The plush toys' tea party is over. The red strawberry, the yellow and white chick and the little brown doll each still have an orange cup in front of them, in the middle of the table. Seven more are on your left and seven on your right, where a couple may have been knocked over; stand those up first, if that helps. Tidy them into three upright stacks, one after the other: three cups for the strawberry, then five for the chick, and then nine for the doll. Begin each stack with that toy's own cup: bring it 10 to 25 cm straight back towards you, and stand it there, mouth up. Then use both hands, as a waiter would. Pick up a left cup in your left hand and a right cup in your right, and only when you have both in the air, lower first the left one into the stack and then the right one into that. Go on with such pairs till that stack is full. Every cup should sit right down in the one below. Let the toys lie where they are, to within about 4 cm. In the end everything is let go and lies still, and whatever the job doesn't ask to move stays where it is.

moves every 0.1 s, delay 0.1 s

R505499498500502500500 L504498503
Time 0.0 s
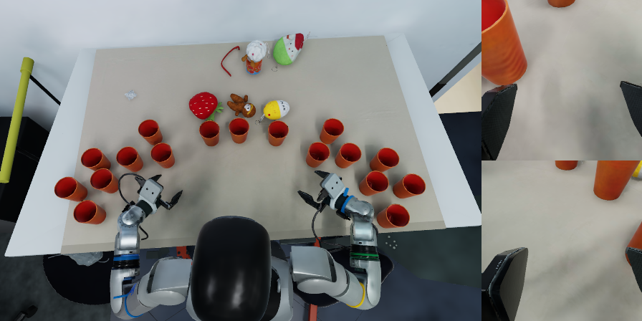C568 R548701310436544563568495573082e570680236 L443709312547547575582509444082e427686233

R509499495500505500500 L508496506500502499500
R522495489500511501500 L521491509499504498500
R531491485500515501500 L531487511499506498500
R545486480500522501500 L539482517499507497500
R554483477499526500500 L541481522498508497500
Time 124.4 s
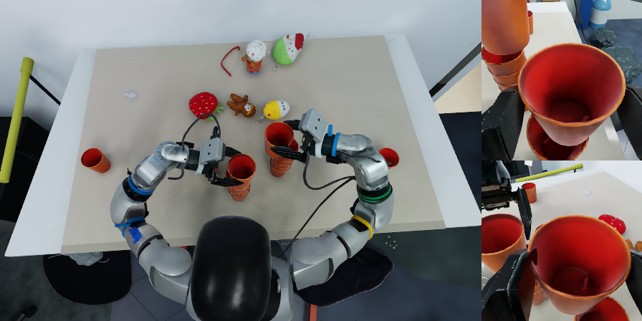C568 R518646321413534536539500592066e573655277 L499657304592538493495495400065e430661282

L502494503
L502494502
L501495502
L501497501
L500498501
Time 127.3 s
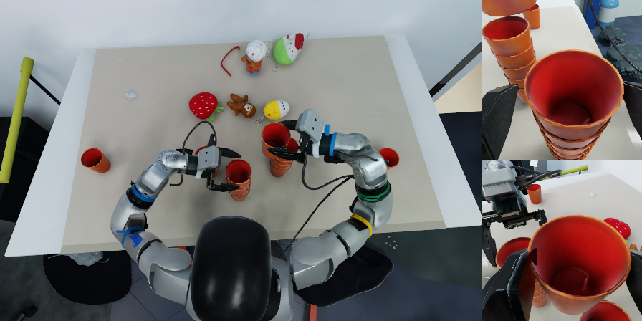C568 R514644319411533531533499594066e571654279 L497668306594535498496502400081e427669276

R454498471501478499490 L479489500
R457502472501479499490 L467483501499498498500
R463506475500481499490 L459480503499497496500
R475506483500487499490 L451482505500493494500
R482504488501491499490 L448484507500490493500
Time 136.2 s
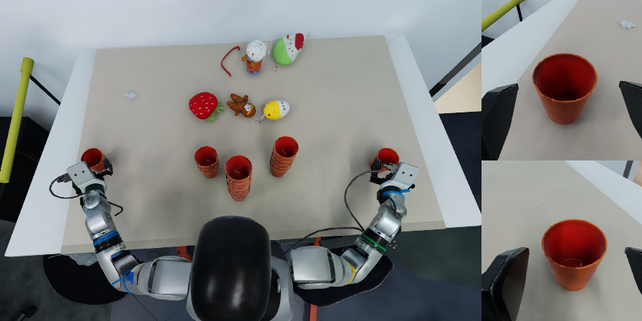C568 R611695323533534588593502464080e568685249 L384696325458536584589500545081e423683248

hold
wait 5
R501502502 L499502502
R501503504 L498504504
R504508509 L495509509
R506512512 L494513513
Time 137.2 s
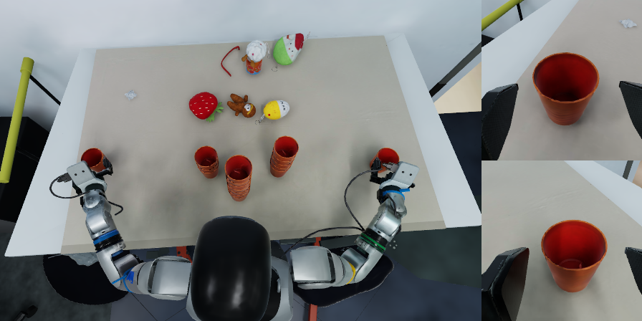C568 R612696324533533588593501464080e568685250 L383696326458536583589499545081e423683249

R507517515 L493516516
R507519516 L492518516
R506517515 L493518513
R505516512 L494516511
R503511508 L497511507
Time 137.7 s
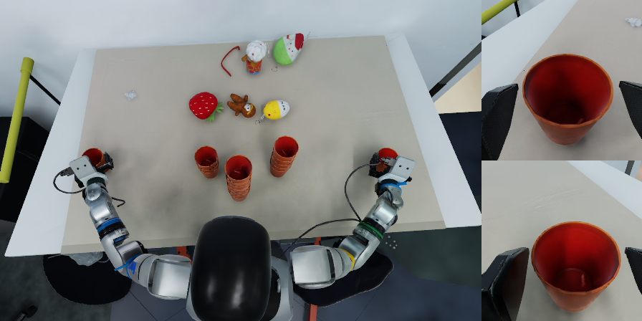C568 R615702331534533588593501464080e568684257 L380702333458535583589499545081e425683257

R501508505 L499508505
R500503503499499500474 L500504503500501500475
R499501503500499500474 L502501503501501500475
R498500503500499500486 L502500503500501500485
R498500503500500501489 L503500503500501500490
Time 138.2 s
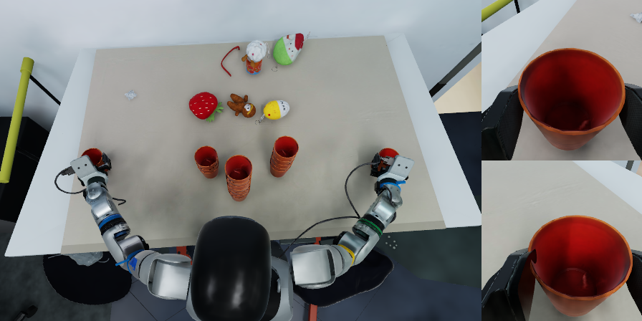C568 R616704332534534588593500464067e568683260 L379705334458536583589499546066e425682260

R498500503500500501489 L503500503500501500490
R498500503500499501489 L502500502500500500490
R496494502 L504494502500502500490
R495489501500498500490 L505488503
R485474500500492500490 L516476506501510500490
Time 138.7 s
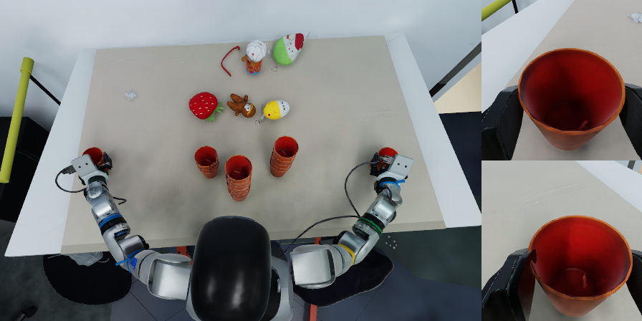C568 R615704332533535588594500465067e569683259 L380704334459536584590500544066e425681260

R477463500501487500490 L525465510501516499490
R461451500501479500490 L542456514501525499490
R450446500502474501490 L555453516501530498490
R441446498501471502490 L565456514501534498490
R437448496501470502490 L569461512500535497490
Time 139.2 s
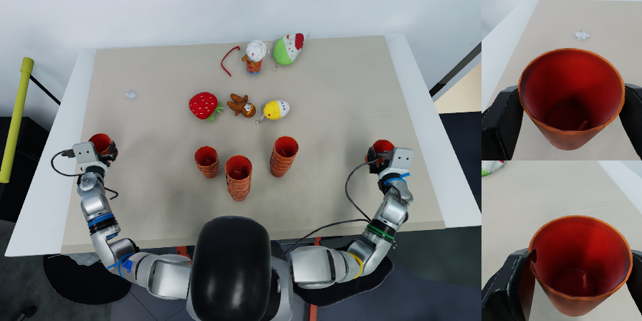C568 R601687332509535593600499491067e573678254 L395688340487536593599501514066e421676258

R434453493501471502490 L572464507500534497490
R433457491501471502490 L573466503500533498490
R432460488500472502490 L575469497499531498490
R432462487500473502490 L574470493499530498490
R431464486500473502490 L573469487499529498490
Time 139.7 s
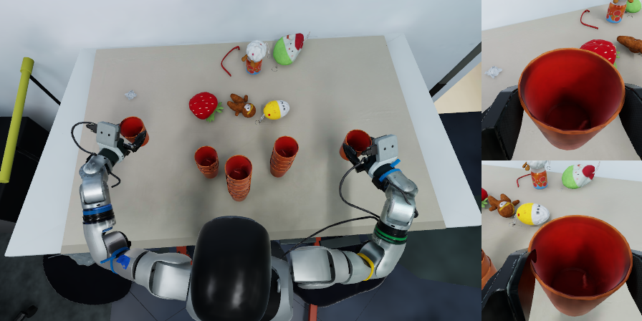C568 R572667328467535588593499536067e577670253 L426672343534535587593500464066e419668262

R431467485500472502490 L571468484499528498490
R432469483499472501490 L568466480499528498490
R433470482498471502490 L566465476498528498490
R435469481497471502490 L561465470498528499490
R438470481496472502490 L559466466497528499490
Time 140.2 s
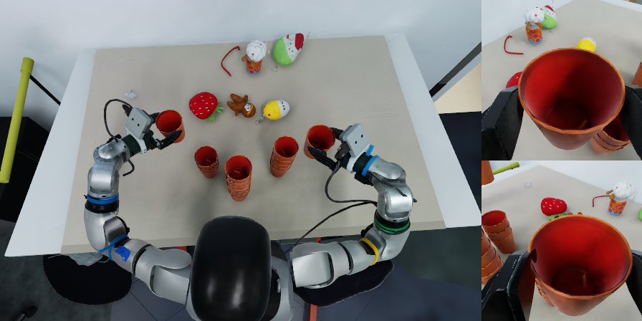C568 R540649321432533565568497573066e578660262 L457655336568534565569501427066e420660269

R449476484495476502490e496466517 L555468460497529499490
R459482487494480501490e495471514 L554469455496530499490
R474488493495486502490 L553476451496531499490
R482492496496490503490 L553480448496532499490
R492498500496496503490 L549490455497530499490
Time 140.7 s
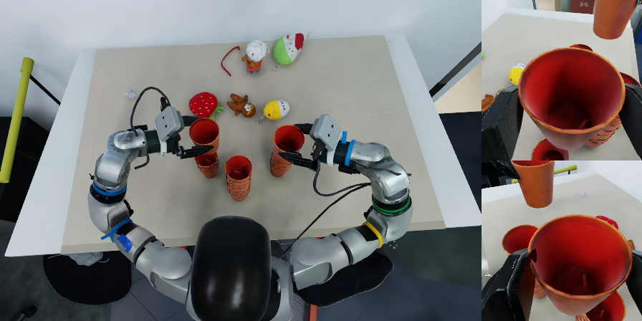C568 R521638314415535540542497591066e576648270 L481639318589535528529501404066e425651278

R497497500498499503490 L546496463497527499490
R500497501499500503490 L533501478498519499490
R500495501 L523501487498513499490
R500495501e501496496 L511499495499506498490
R500495501e501496496 L506497498500503498490
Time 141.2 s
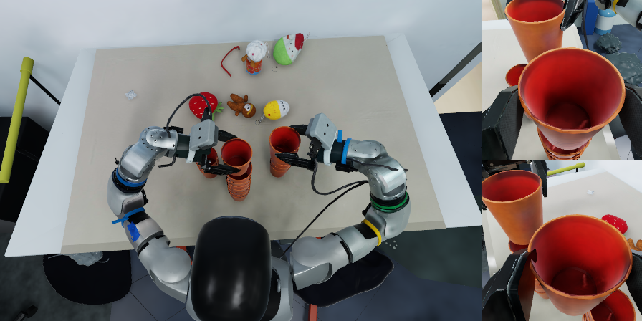C568 R520639313414536537539500592066e575647272 L497639305593536498498498400066e432650285

R500496501 L502495500
R500498501 L502496501
L501495501
L501495501
L501496501
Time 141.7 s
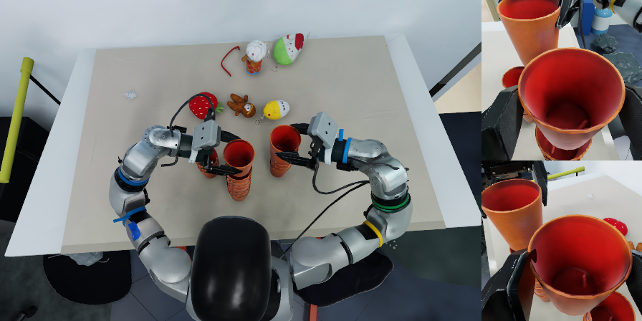C568 R520638314413534537539500592066e576647271 L498639305593536495495498400066e433650286

L500497500
L500497500
hold
hold
hold
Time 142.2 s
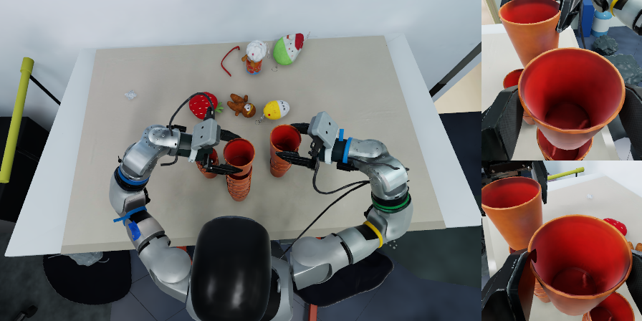C568 R520637314413534537539500592066e576647271 L498638305594535495495499400066e433650286

hold
L500503500
L500506501501500501490
L500510501
L500513501
L499515500
L499515500
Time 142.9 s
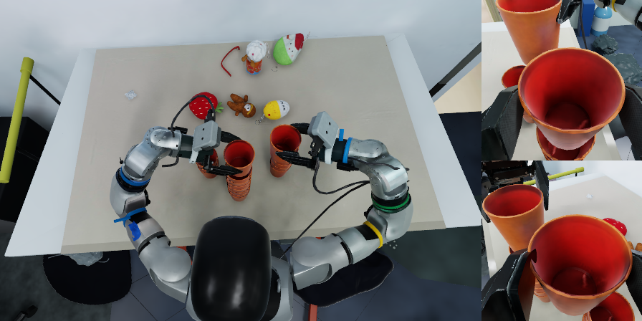C568 R520637314414534537539500592066e576647271 L498642305594535495495498400066e433652286

L499518500
L500521500
L499522501
L500521501
L500516501
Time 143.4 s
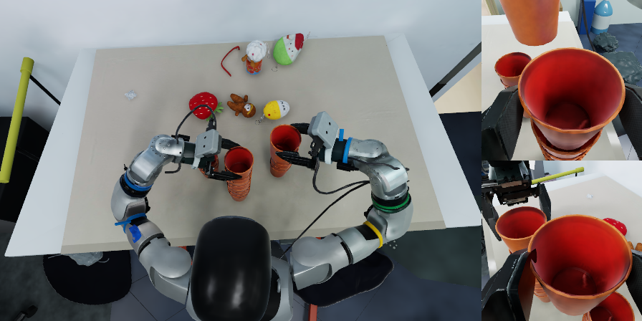C568 R520637314414534537539500592066e576646271 L498651305594535495495498400066e431658284

L500510500
R497498499500498500490 L500505499502500500516
R494496498500497500490 L500503499501500500516
R483490494500491500490 L496499500501499500512
R474487491500487499490 L492497501
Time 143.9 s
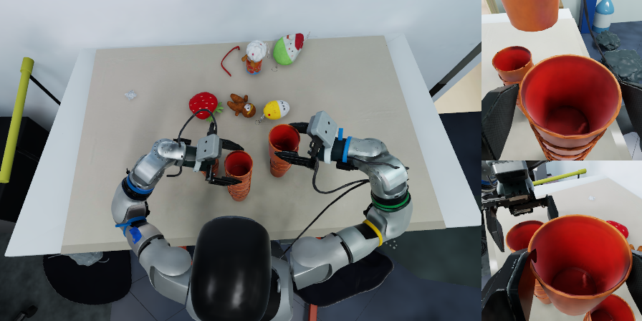C568 R518636313412533535536500593066e574646273 L498654305594535496496499400080e429661282

R461486487500481499490 L481493500500497500500
R455489486499478498490 L472490499499496499500
R455496488499480498490 L460489497499491497500
R460502491499484498490 L454490495500487495500
R472505495499489499490e486497513 L454492492501483494500
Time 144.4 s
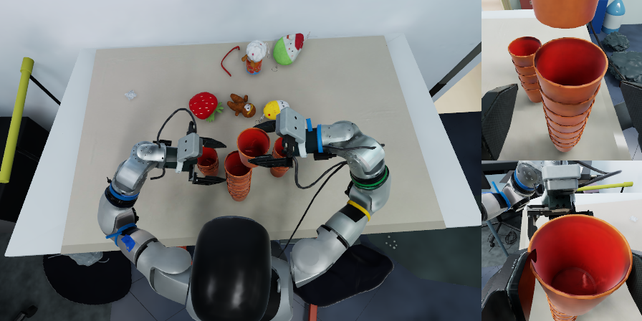C568 R500630306406533506506499600066e566641285 L486652306594534506507498400081e423660275

R481503497501493500490e491497507 L458492490503483493500
R490501499501497500490 L465492490505483494500
R494499497 L469493492506483495500
R497499498 L478495493505487497500
R498499498 L484498495503490498500
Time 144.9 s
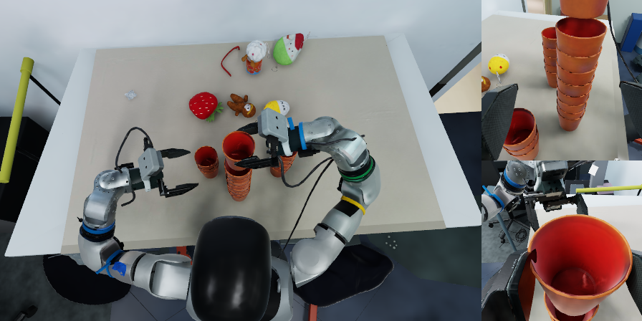C568 R494631306406534499499499600066e562641288 L470652303592526529531497405081e416665258

R498499498 L492500498502495500500
R498499498 L496502500
R499499498 L499503500
L500504499
L500504499
